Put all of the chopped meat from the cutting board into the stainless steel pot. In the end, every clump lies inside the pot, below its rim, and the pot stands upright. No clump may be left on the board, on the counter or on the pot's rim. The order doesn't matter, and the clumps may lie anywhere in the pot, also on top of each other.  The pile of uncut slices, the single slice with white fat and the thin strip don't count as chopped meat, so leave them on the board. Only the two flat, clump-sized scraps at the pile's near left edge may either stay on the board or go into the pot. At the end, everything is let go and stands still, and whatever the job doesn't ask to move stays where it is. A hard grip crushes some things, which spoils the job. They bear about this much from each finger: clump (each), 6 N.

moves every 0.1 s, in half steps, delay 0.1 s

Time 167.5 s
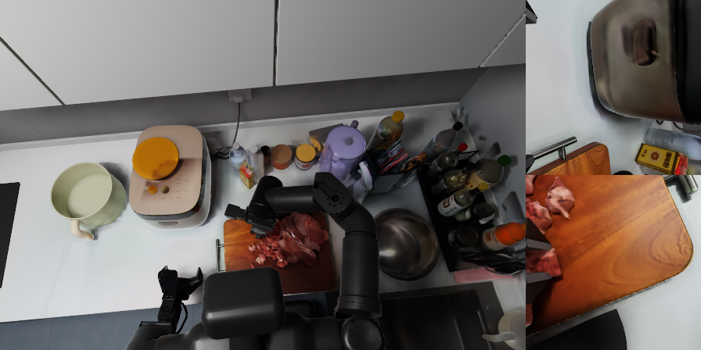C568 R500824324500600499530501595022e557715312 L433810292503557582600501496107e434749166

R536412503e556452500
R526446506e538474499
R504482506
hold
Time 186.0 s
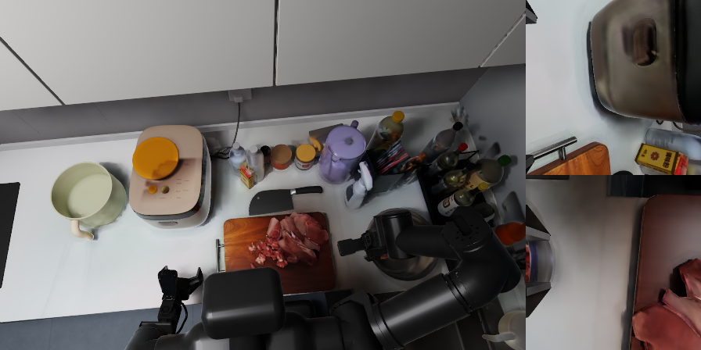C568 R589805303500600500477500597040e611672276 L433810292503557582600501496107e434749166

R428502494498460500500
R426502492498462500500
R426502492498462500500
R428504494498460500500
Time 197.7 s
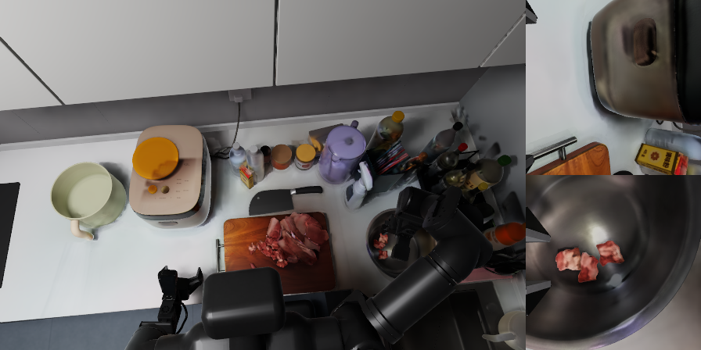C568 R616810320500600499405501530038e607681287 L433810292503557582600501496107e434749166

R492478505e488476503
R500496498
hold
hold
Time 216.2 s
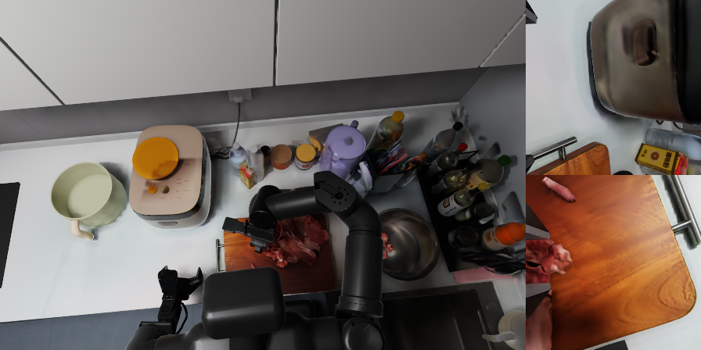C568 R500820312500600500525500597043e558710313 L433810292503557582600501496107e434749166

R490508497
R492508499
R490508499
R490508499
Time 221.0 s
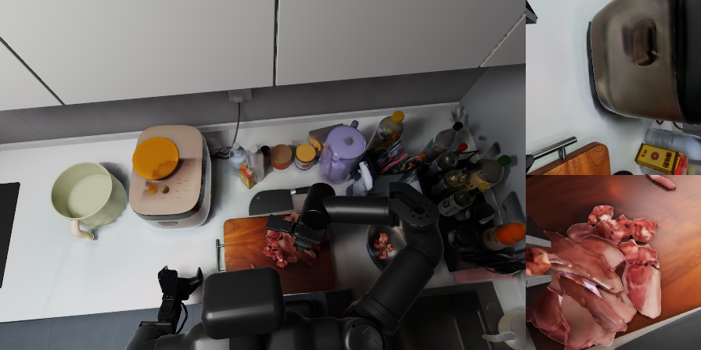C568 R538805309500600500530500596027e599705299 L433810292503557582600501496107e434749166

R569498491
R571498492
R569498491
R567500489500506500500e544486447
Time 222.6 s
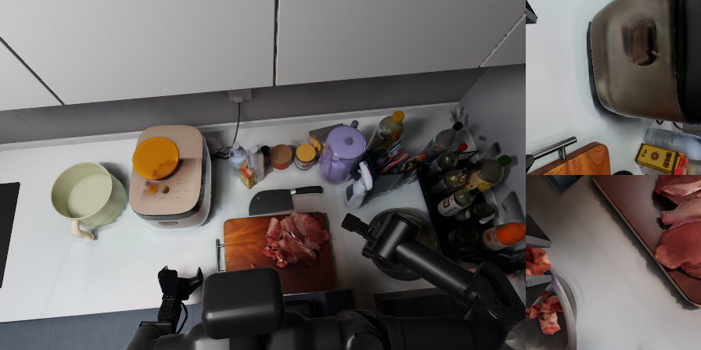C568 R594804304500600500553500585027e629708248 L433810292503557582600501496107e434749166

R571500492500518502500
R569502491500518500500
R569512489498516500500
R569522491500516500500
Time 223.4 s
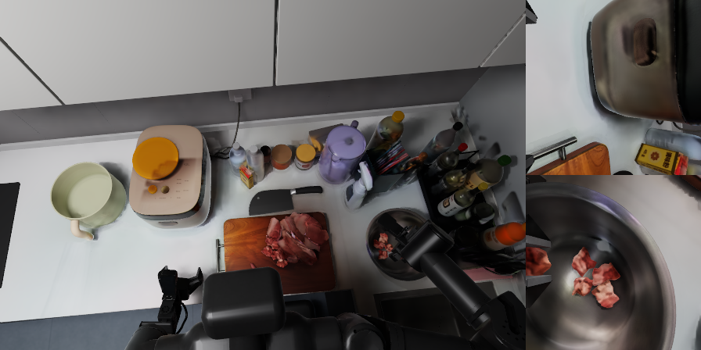C568 R619811301500600501570500571027e629710236 L433810292503557582600501496107e434749166

R522562496498508500500
R514568499
R512566497498502498500
R510546495
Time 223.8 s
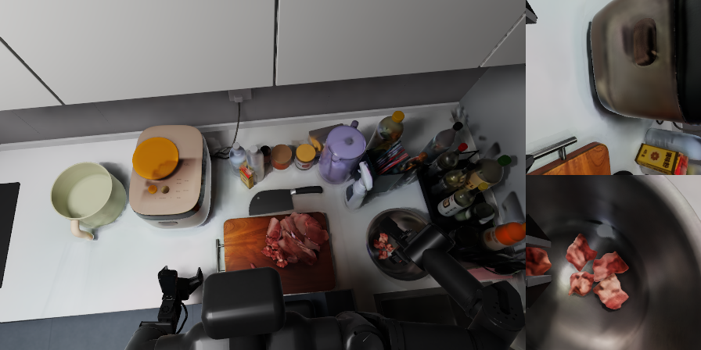C568 R622824301499600501574500568027e629710243 L433810292503557582600501496107e434749166

R506530496
R502514498500500500519
R502504498500500500519
R502502498500500500514
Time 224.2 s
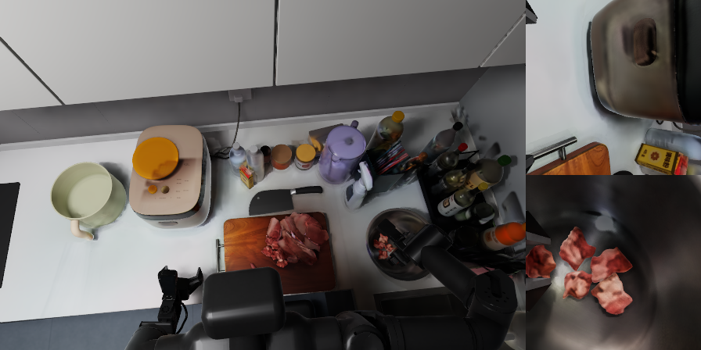C568 R623829301500600500574500567037e628710248 L433810292503557582600501496107e434749166

hold
hold
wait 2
R496454496
R493408491
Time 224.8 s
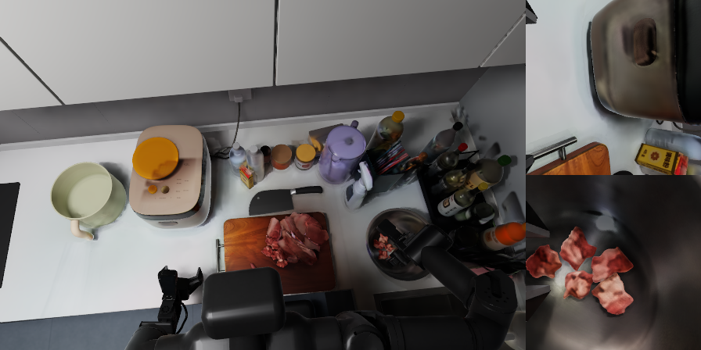C568 R624828300501600499574500568046e628710246 L433810292503557582600501496107e434749166

R474390494
R467392483
R462396471
R462398469
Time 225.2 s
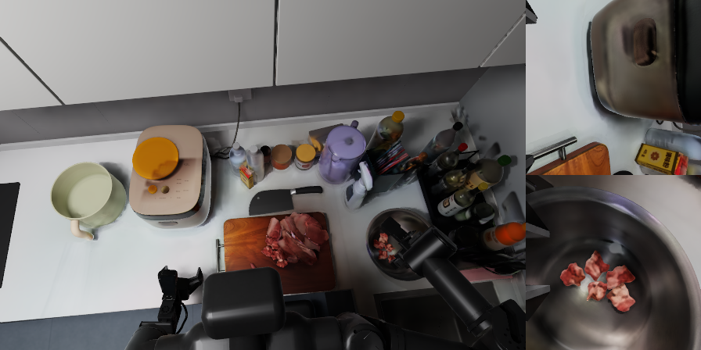C568 R619807296500600499574500567046e629710230 L433810292503557582600501496107e434749166

R477440482
R494480498
hold
hold
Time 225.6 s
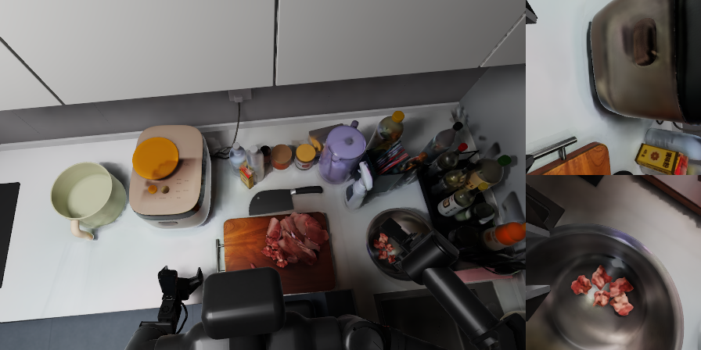C568 R615797293500600500574500567046e628708224 L433810292503557582600501496107e434749166

hold
R498500504e502500504
R489502513500494500500e503498518
R478504530500488500500e507496539
R465508541500482500500e507494559
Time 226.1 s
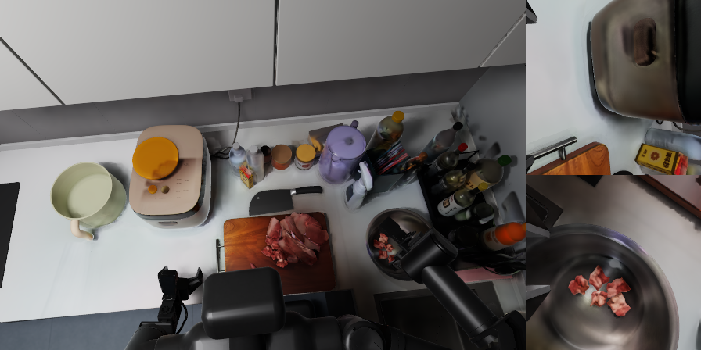C568 R614798294500600500572500569046e628708227 L433810292503557582600501496107e434749166

R454510553500478500500e506492577
R439512559498474500500e503492593
R427514566500470498500e496492606
R410516567500466498500e487492617
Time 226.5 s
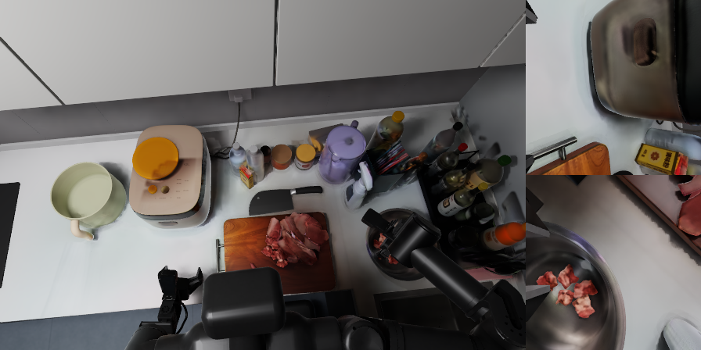C568 R603800305500600500560500580046e629707243 L433810292503557582600501496107e434749166

R397518562500464500500e476492624
R383522557498462500500e462496627
R376522550498460500500e447492632
R364522541500460500500e434494629
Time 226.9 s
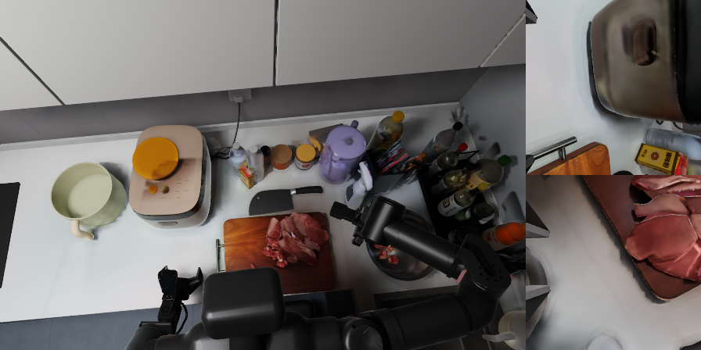C568 R582804317500600499538501592046e623705267 L433810292503557582600501496107e434749166

R361522527500462498500e420496624
R354524515500460500500e406498617
R355524503500460500500e397500604
R361524487498464500500e390502592
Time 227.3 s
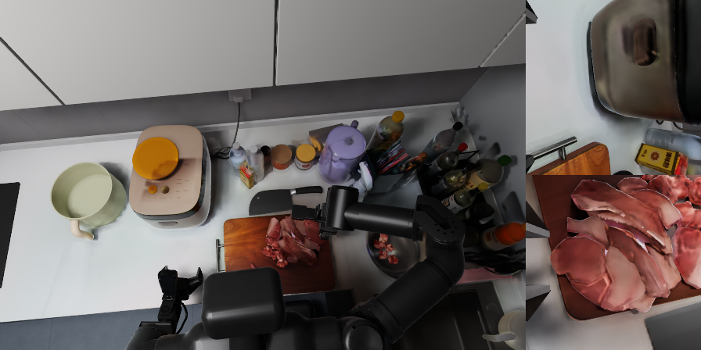C568 R553808322500600500512500599046e606705292 L433810292503557582600501496107e434749166

R363524477500466500500e385504579
R372522468500466500500e384504565
R381520458500468500500e388506551
R395518456500474500500e395506540
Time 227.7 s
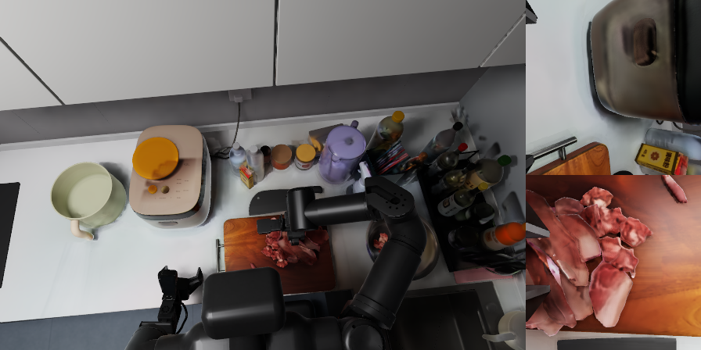C568 R526813317500600500488500599046e584705307 L433810292503557582600501496107e434749166

R409516455500476500500e403506528
R425514460500480500500e416504519
R439510463500484500500e431504513
R458508473500488500500e449504506
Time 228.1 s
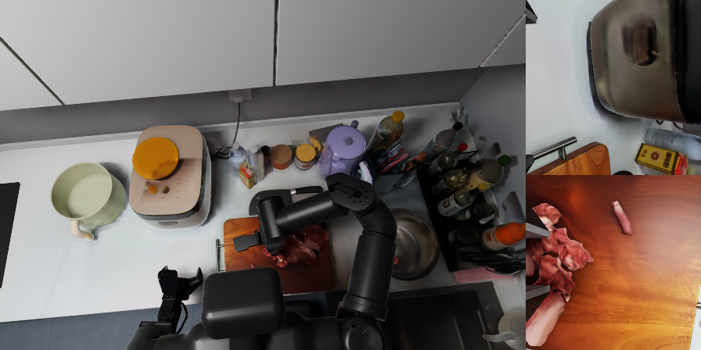C568 R508815308500600500473500596046e566706312 L433810292503557582600501496107e434749166

R475506482500492500500e472504504
R491502493e488502501
R498500500
hold
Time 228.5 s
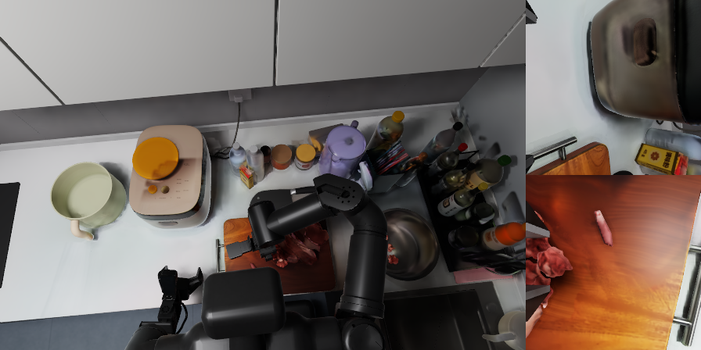C568 R504816305500600499468501595046e561707313 L433810292503557582600501496107e434749166

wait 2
R498512500
R498524500
R500532496
R502532496
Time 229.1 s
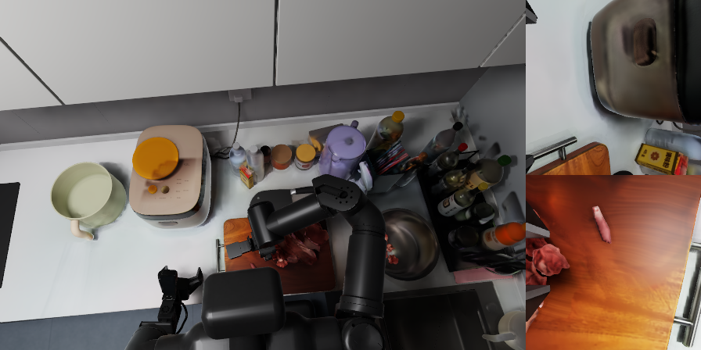C568 R503819306500600500468500595046e560708313 L433810292503557582600501496107e434749166

R500530496
R500530498e502534496
R500530498e504534494
R500528494
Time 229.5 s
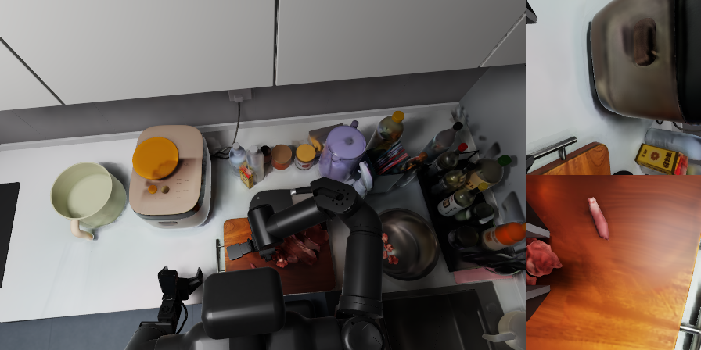C568 R503825306500600500468500595046e559713313 L433810292503557582600501496107e434749166

R500522496
R502518496
R502510498500500500483
R500504498500500500483
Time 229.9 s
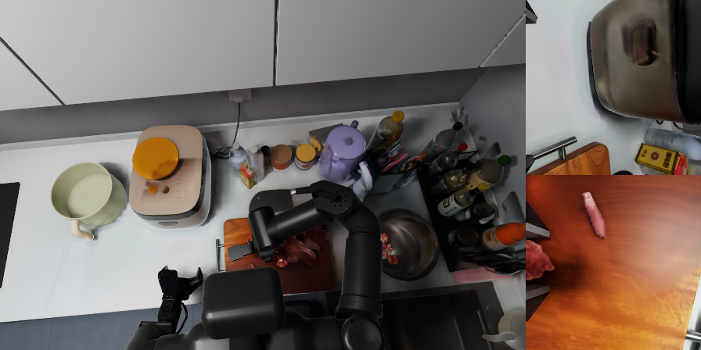C568 R504829305500600500468500595044e559716312 L433810292503557582600501496107e434749166

R500502498500500500488
hold
hold
hold
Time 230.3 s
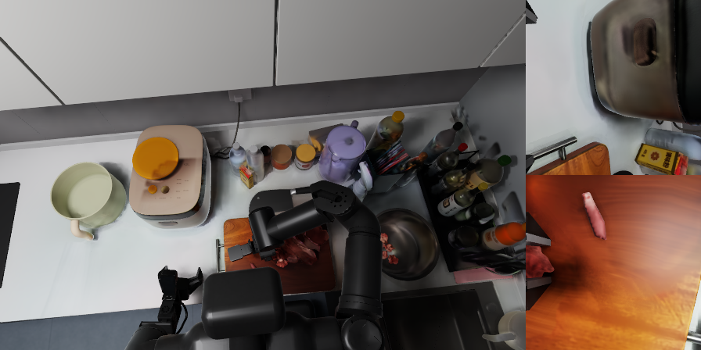C568 R504829305500600500468500595030e559717312 L433810292503557582600501496107e434749166

hold
R500494500
R500486500
R502458500e518486501
R502436502e526474502
R516420503
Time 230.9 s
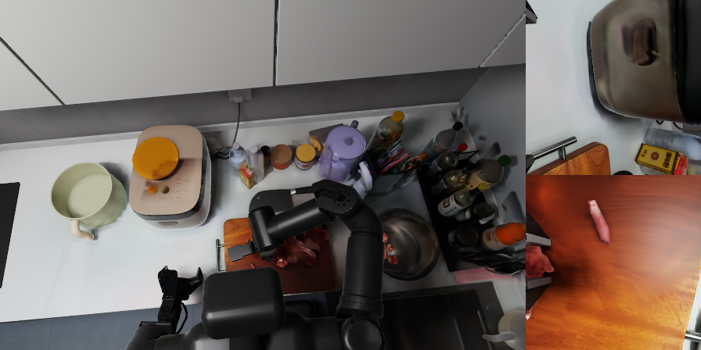C568 R504824305501600500468500595030e561714312 L433810292503557582600501496107e434749166

R534412507
R525444510
R505478508
R500496500
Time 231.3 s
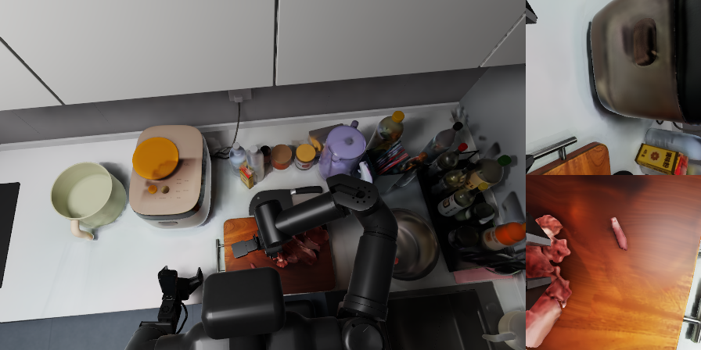C568 R509811305500600500468500595030e569706312 L433810292503557582600501496107e434749166

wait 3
R528488504500506500500
R556478508500510500500
R563476513500512500500
R565482509500516500500
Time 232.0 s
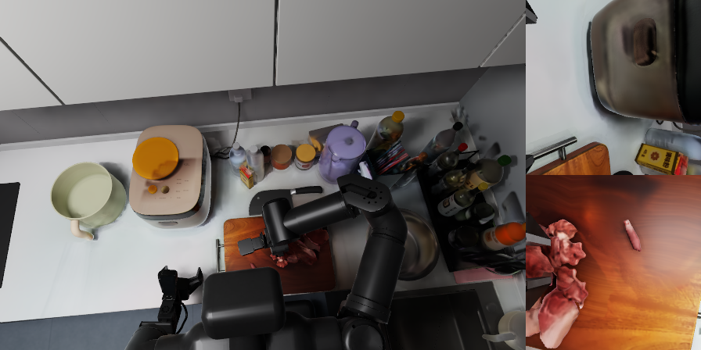C568 R515808306500600500473500596030e575704310 L433810292503557582600501496107e434749166

R569486510502520500500
R567488509500520500500
R567492509500522500500
R571494510500524500500
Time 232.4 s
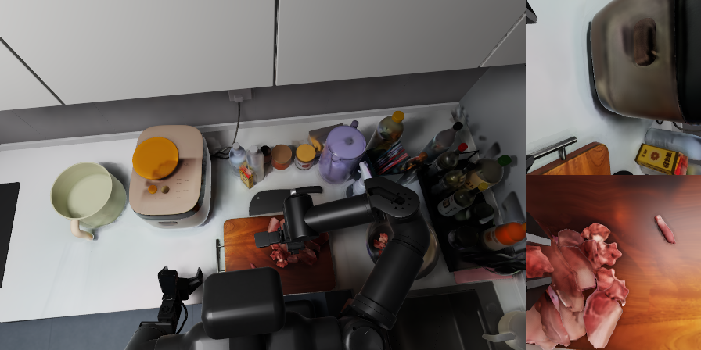C568 R529806308500600500486500599030e589701305 L433810292503557582600501496107e434749166

R570498508500524498500
R567498509500524498500
R571500510500526500500
R568500507500526500500
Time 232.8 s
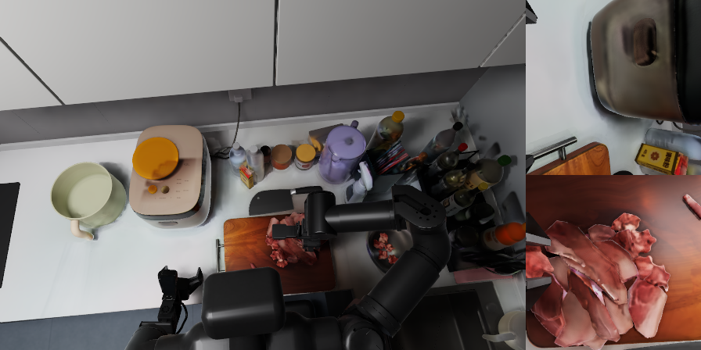C568 R543805310500600500503500600030e601701297 L433810292503557582600501496107e434749166

R566500505500526500500
R569500510500526500500
R567500509500526500500
R567500509500526500500
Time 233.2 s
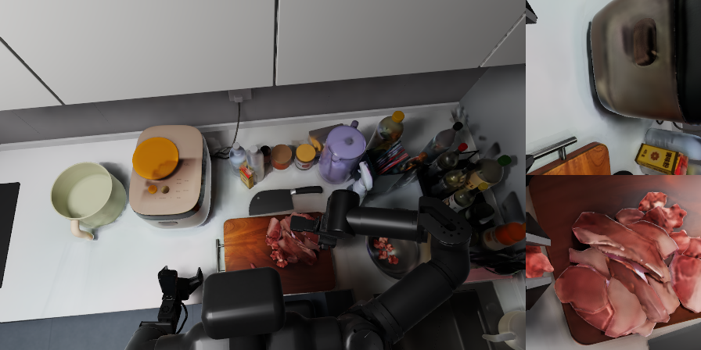C568 R556805311500600500521500598030e611701287 L433810292503557582600501496107e434749166

R572498508500526500500
R569500510500524500500
R569500510500524500500
R571500510500524498500
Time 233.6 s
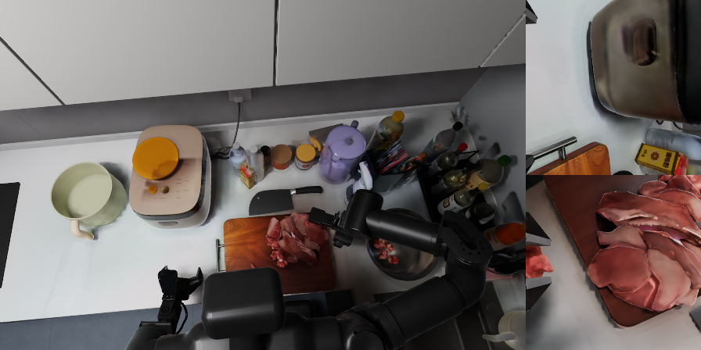C568 R570804313499600500538500593030e619701277 L433810292503557582600501496107e434749166

R570500508500522498500
R569500510500516500500
R572500508500514500500
R566500507500514500500
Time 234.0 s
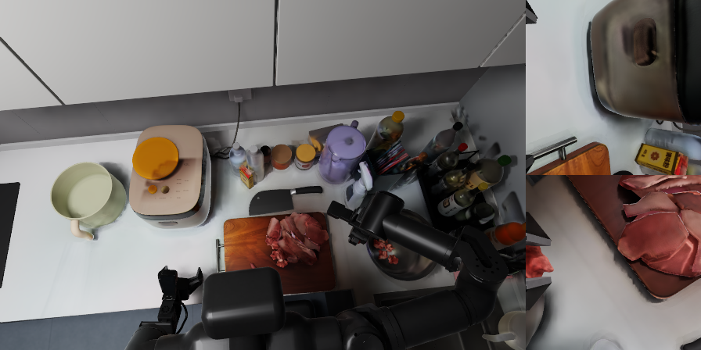C568 R584804315500600500550500587030e624703267 L433810292503557582600501496107e434749166

R566500507500510500500
R571500510
R568500507
R568502505
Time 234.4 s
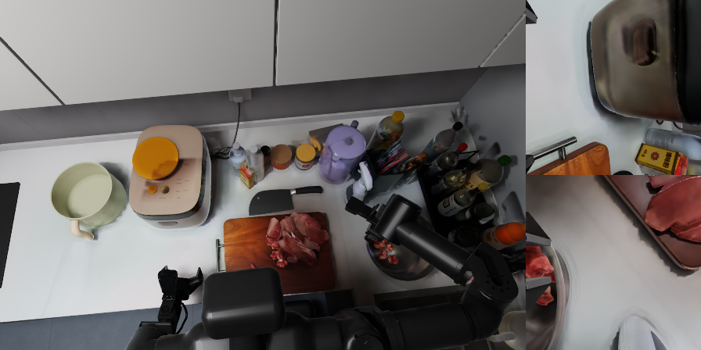C568 R598804317500600500554500584030e627705258 L433810292503557582600501496107e434749166

R570502506
R568504503
R566516503
R568524505
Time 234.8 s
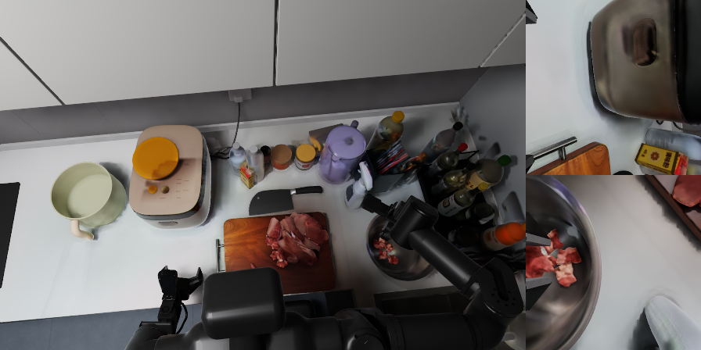C568 R611804319500600500554500584030e628707252 L433810292503557582600501496107e434749166

R564526503
R550544500
R538562499
R532562499
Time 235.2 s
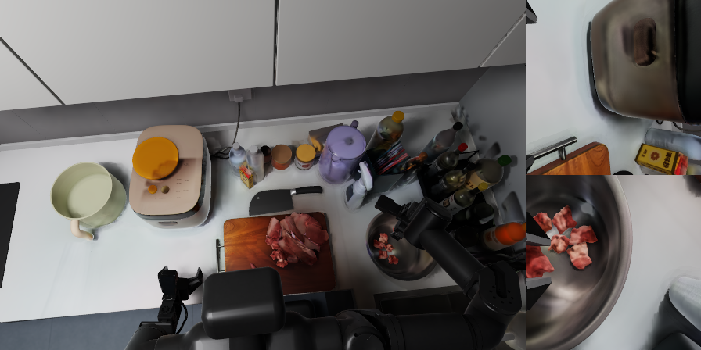C568 R622811321499600501554500584030e628708253 L433810292503557582600501496107e434749166

R524564496
R516570497
R513568493
R511550493
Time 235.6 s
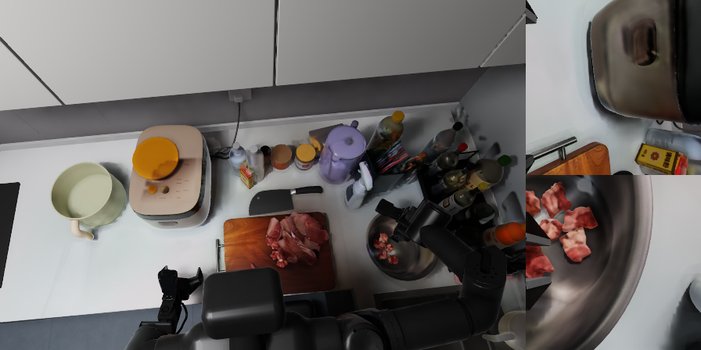C568 R626824322499600501555500584030e625707262 L433810292503557582600501496107e434749166

R507534492
R502516494500498500513
R502506496500498500513
R502502496500500500509
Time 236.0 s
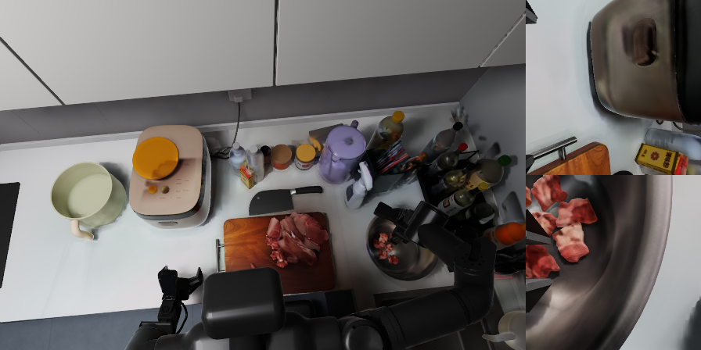C568 R626829321500600500554500584037e624709266 L433810292503557582600501496107e434749166

hold
hold
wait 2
R498462496
R492424493
